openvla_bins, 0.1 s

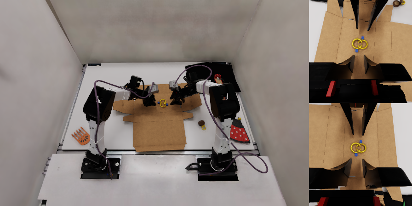R 108 -15 1074, -85 29 45, -4 -87 49, 32. L 2 -15 1086, 85 16 49, 15 84 -53, 33. Camera 946, -2 -54 -84

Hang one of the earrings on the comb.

128 128 128 128 128 128 94 128 128 128 128 128 128 94
